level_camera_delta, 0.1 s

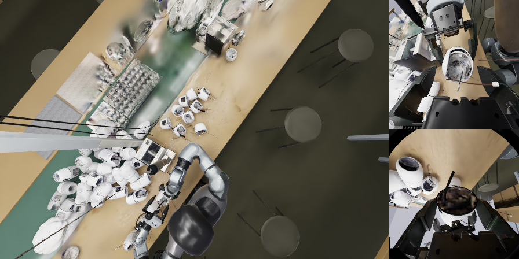R -147 852 -270, -39 77 -50, 81 4 -58, 69. L -166 828 -301, 46 52 72, 71 26 -65, 81. Camera 997, 0 100 8, 100 0 0

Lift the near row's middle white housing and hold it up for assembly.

R500500500500500500459 L508510510499500501501
